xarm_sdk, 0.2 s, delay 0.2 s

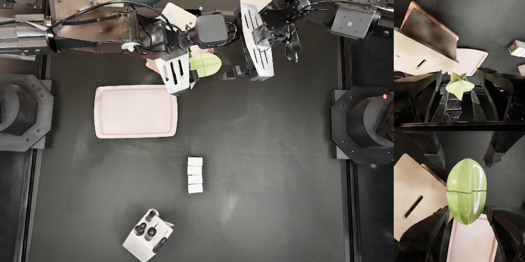R -87 -3 183, -11 41 -91, 96 27 0, 46. L -105 62 175, 15 -53 -83, 96 27 0, 52. Camera 130 13 766, -14 0 -99, -3 100 1
right.set_servo_cartesian([-87.3, -3.0, 182.7, 179.8, -24.8, 105.6])
right.set_gripper_position(736)
left.set_servo_cartesian([-105.0, 61.5, 175.5, -180.0, 33.6, 105.4])
left.set_gripper_position(841)

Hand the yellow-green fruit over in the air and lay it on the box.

right.set_servo_cartesian([-95.5, -7.5, 181.7, 179.9, -24.8, 106.9])
right.set_gripper_position(704)
left.set_servo_cartesian([-94.9, 150.5, 162.6, -179.8, 15.5, 105.2])
left.set_gripper_position(850)
